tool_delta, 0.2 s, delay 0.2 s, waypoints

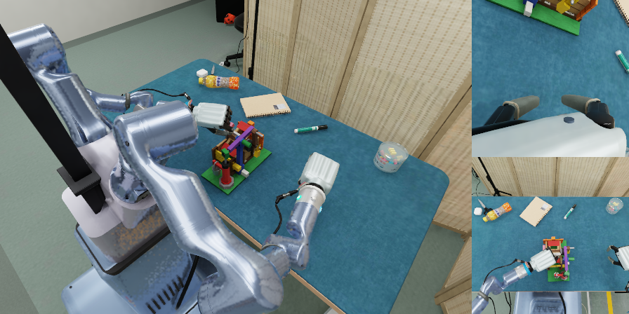R 203 616 506, -16 82 55, 48 -42 77, 27, tips -6 72 133, -4 122 140, -12 86 85, -30 85 81, -49 91 78. L -27 640 698, 54 84 3, 79 -50 -36, 0, tips -8 84 129, -6 110 137, 5 86 86, 23 87 81, 41 93 79. Camera 780, 0 73 68, 100 0 0

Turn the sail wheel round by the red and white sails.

R500500499500500500503t500502500m500500500 L517510498499500500500t500500500i500500500r500500500
